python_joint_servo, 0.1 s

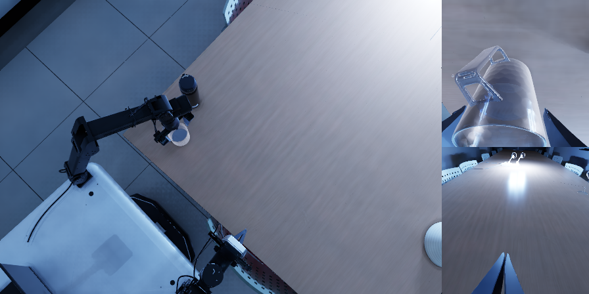R joints 5 36 26 -4 2 1, 297 -282 206, 96 6 -27, 6 -100 0, 0. L joints -19 120 105 -71 9 -109, 388 146 78, -2 -18 -98, 100 1 -2, 86. Camera 300 -178 1341, 13 13 -98, 71 -71 0
right.servo_j([0.090, 0.626, 0.462, -0.073, 0.037, 0.014])
right.gripper.move(0.000)
left.servo_j([-0.337, 2.095, 1.836, -1.246, 0.148, -1.896])
left.gripper.move(0.086)

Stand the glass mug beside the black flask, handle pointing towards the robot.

left.servo_j([-0.337, 2.100, 1.832, -1.241, 0.155, -1.887])
left.gripper.move(0.087)
